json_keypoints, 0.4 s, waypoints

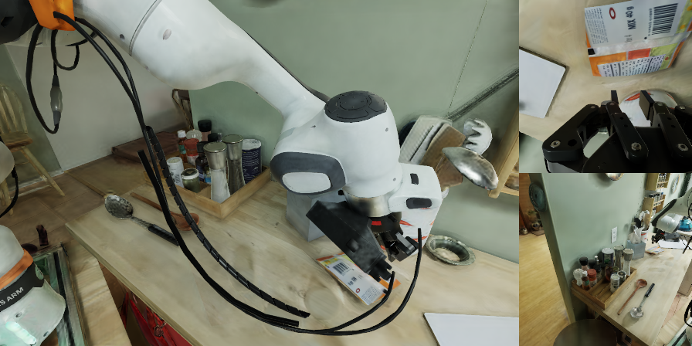R 601 -432 85, 41 -12 -91, 26 97 -1, 35. Camera 178 -556 478, 55 67 -50, 77 -64 -2
{"arm": {"points": [552.4, -418.1, 193.6, 594.1, -458.3, 85.0, 608.3, -405.5, 84.7]}}

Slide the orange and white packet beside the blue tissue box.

{"arm": {"points": [553.1, -417.5, 195.5, 595.4, -458.6, 87.5, 609.6, -405.8, 86.8]}}
